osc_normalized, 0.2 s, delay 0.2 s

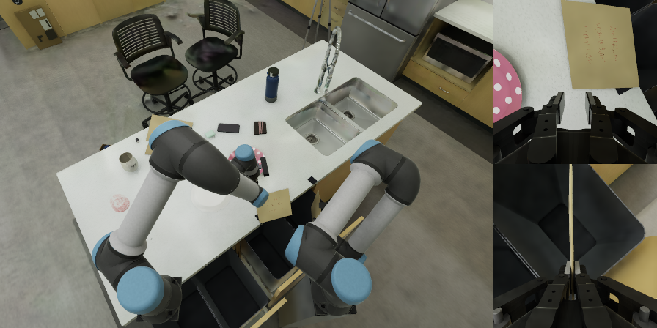R 368 -409 -8, 26 -2 -97, -9 -100 0, 2. L 519 -65 162, 2 -19 -98, -100 -9 0, 26. Camera -127 4 1338, 55 -2 -84, -4 -100 0

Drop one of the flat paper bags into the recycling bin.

[0.000, 0.000, 0.000, 0.000, 0.000, 0.000, 1.00, 0.000, 0.000, 0.000, 0.000, 0.000, 0.000, 0.40]
